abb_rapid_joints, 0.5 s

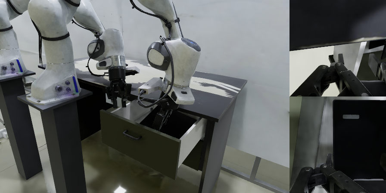R joints -52 38 -23 -127 28 144 -19, 96 -697 258, -5 25 -97, 99 17 0, 81. L joints -44 64 -37 -92 23 159 96, 112 -481 288, -28 -33 -90, 8 -94 32, 47. Camera -475 -1017 665, 76 52 -39, 57 -82 3
T_ROB_R: MoveAbsJ [-51.6,37.6,-23.2,-127.0,28.3,144.1,-18.8], vmax, fine, tool0;
T_ROB_R: g_MoveTo 81.1;
T_ROB_L: MoveAbsJ [-44.2,63.6,-37.3,-92.1,23.4,158.6,96.2], vmax, fine, tool0;
T_ROB_L: g_MoveTo 47.1;

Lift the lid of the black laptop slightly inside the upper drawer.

T_ROB_R: g_MoveTo 81.4;
T_ROB_L: MoveAbsJ [-47.0,65.4,-34.9,-89.5,23.8,160.0,94.1], vmax, fine, tool0;
T_ROB_L: g_MoveTo 47.7;
